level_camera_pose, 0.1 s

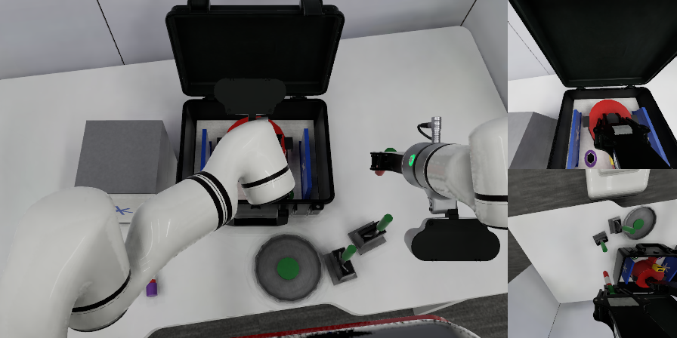R 211 618 304, 0 87 50, -100 0 0, 19. L 2 711 390, -2 82 57, 100 1 2, 28. Camera 827, 0 91 42, 100 0 0
R553654326500587550400500500019 L501678347498582557600501502028

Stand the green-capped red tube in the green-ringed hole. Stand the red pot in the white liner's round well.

R553654326500587550400500500000 L501678347498582557600501502000
